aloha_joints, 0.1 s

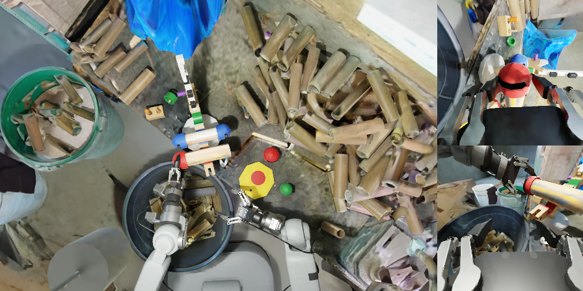R joints -72 70 27 108 3 -15 -60, 402 -8 158, 39 86 -33, 91 -41 0, 92. L joints 64 -72 -11 -116 -108 -24 -41, 554 138 177, 88 -14 -45, 46 10 88, 67. Camera 518 -3 1321, 8 0 -100, -2 -100 0
[1.115, -1.261, -0.193, -2.030, -1.878, -0.410, -0.723, 0.67, -1.257, 1.226, 0.467, 1.891, 0.058, -0.269, -1.047, 0.92]

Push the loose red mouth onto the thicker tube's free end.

[1.114, -1.261, -0.193, -2.030, -1.880, -0.410, -0.723, 0.26, -1.257, 1.224, 0.465, 1.891, 0.060, -0.268, -1.045, 0.92]
